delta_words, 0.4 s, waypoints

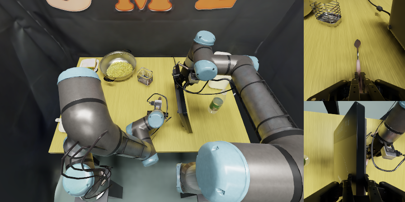R 164 696 541, -15 99 0, -99 -15 -4, 30. L 46 930 510, 8 82 57, 99 0 -13, 9. Camera 956, 1 84 54, 100 -1 0

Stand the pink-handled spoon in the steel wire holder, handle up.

R right 0 tipaway 0 close 30 L left 2 down 3 near 2 tipnear 1 open 20
